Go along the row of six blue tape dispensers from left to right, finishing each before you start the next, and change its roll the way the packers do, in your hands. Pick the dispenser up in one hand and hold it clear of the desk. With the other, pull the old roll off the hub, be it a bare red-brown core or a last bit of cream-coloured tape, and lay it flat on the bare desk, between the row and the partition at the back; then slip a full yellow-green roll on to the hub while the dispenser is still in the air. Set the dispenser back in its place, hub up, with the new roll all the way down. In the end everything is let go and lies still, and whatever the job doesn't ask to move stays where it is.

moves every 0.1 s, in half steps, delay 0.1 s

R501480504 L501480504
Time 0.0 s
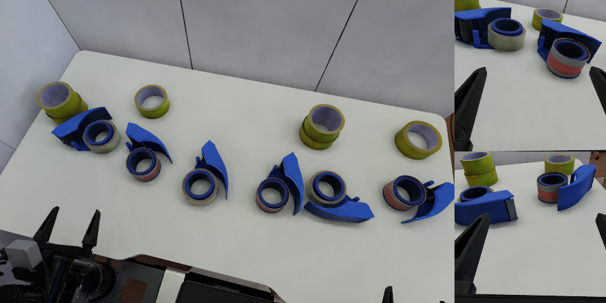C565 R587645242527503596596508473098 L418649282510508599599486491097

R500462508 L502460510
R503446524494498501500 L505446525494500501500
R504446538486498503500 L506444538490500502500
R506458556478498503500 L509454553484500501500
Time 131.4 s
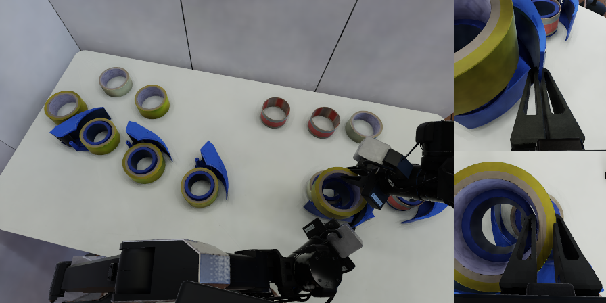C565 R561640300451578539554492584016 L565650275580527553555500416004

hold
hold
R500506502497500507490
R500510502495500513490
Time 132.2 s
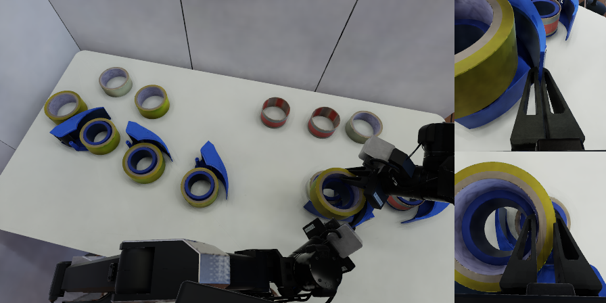C565 R561642300444574536554501584016 L565650275580527553555500416004

R500500500498500500514
R500500500498500500507
R498500500500500500505
L500496502
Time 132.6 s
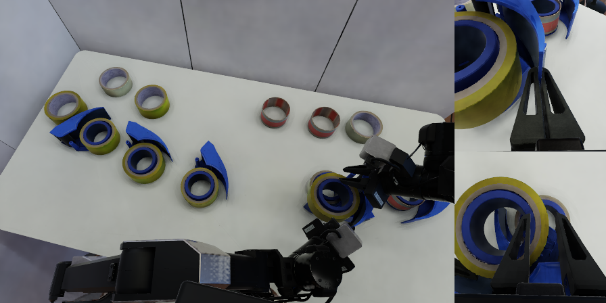C565 R561642300444574536555501584024 L565651275580528552555500416004

L500494502
L500494500
L500494500
R502482498 L500496500
R504464497
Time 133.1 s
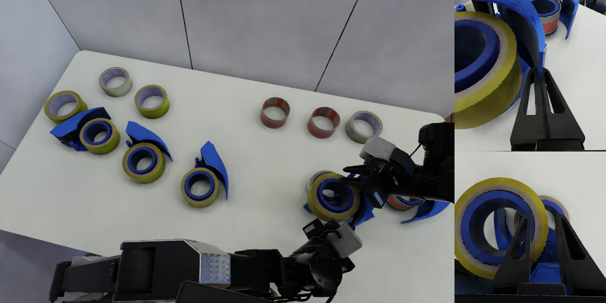C565 R561642299443575535555502584024 L565651275580528553555500416004

R516452489504504501500 L494496499500498498497
R528454478506506501500 L488492500500496498497
R543470460505510503500 L466492513500484498497
R552482455505514503500 L448494523502472498497
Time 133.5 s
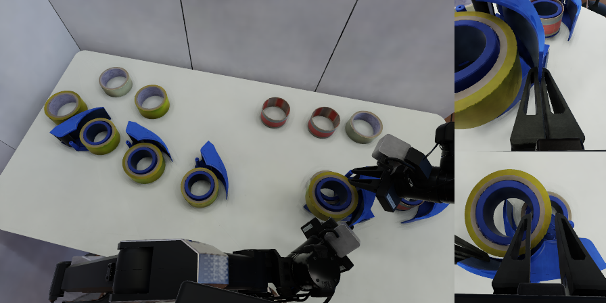C565 R565634296443573538556501583024 L562650277578527557559500419004

R560496447502516502500 L436500526502468500497
R560496447504516501500 L435506522500470502497
R559504451505516503535 L433508522500468502497
R560514453507516503535 L431508522500468502497
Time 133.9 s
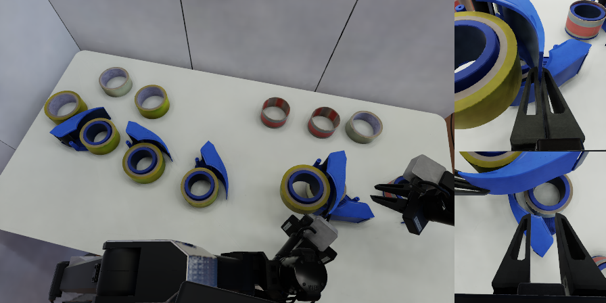C565 R574635286445571543562501579036 L549649283562525574577500436004

R556530456504516501522 L441530522501468504497
R551538459502516502500 L450550525501468506497
R540534467502512502500 L477572519499474506497
R534528475500510500500 L497584515497478507497
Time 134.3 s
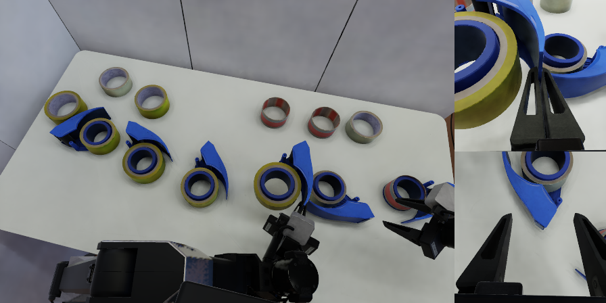C565 R583642278447570548567500574057 L539655287545525586589499454004

R522514487500506500500 L509576512497484505497
R511506496 L512566510498486502497
R504502499 L506550507500490502497
L501544504501494504497
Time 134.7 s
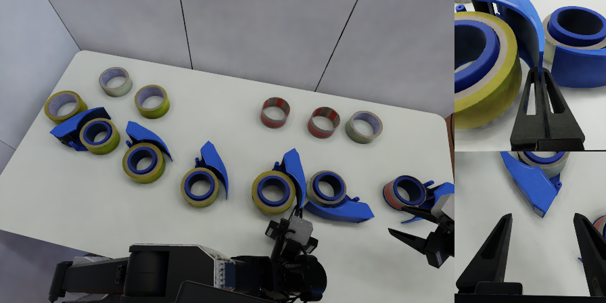C565 R585644277448570549569500573057 L542667289537526589592499462004

L496532503
L496524503
L496514503
L495512503
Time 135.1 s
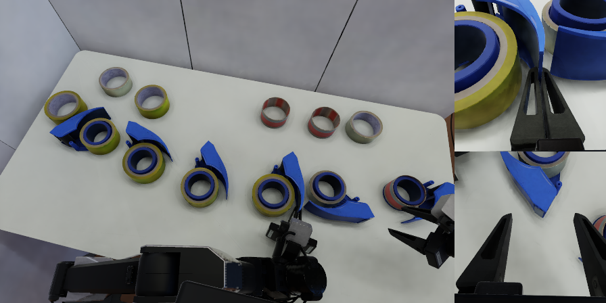C565 R585644277448570549569500572057 L542670289536526589593499463004

L495512503500498502514
L495510503501498504510
L495514503499500504507
L495514503
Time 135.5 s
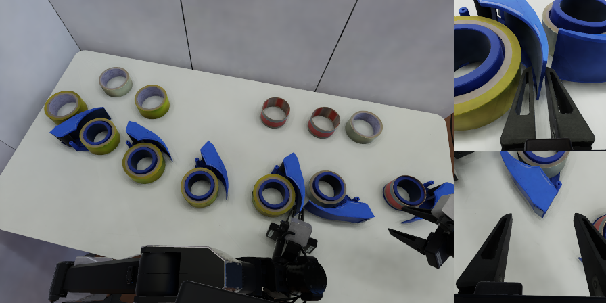C565 R585644277448570549569500572057 L542669289536525590593498463014

L496512501
L498510500
R491508506500490500500 L499484494
R484516511498478500500 L501458487
